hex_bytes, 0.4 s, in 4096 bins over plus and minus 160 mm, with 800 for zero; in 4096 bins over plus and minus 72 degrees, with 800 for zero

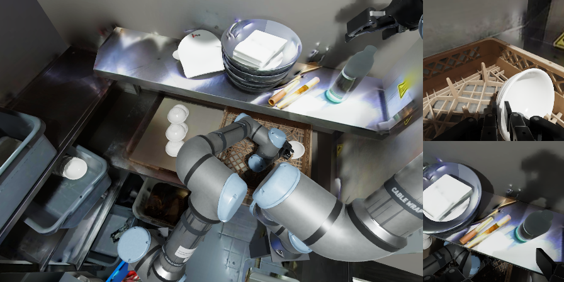R 370 317 478, -1 86 51, 100 -3 7, 87. L 392 980 554, 65 50 57, 63 7 -77, 14. Camera 1063, 0 86 51, 100 0 0

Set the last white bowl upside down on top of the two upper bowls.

8008008008008008000009637E472E83A88E84FFFD
